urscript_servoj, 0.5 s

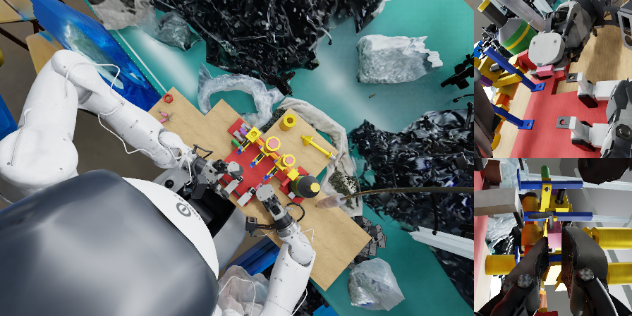R joints -97 -54 75 -87 -147 37 -64, 279 -111 147, 23 96 14, -19 -9 98, 10. L joints 40 -43 19 -110 87 27 19, 222 -42 179, 27 -96 -3, -78 -20 -59, 99. Camera 241 -31 985, 6 6 -100, 69 -73 0
servoj([-1.6969, -0.9473, 1.3081, -1.5256, -2.5592, 0.6495, -1.1209]) # right
rq_move(234) # right
servoj([0.6951, -0.7453, 0.3238, -1.9285, 1.5241, 0.4704, 0.3396]) # left
rq_move(44) # left

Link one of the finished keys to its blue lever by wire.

servoj([-1.7216, -0.9435, 1.3160, -1.5371, -2.5724, 0.6657, -1.1060]) # right
rq_move(255) # right
rq_move(43) # left
